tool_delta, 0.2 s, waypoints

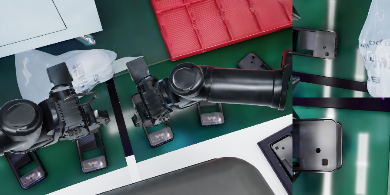R 17 867 191, 0 100 0, 92 0 38, 73. L -158 795 145, 0 100 0, 93 0 37, 92. Camera 907, 0 96 28, 100 0 0

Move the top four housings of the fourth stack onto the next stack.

R494528472500501501478 L500500500500500499499
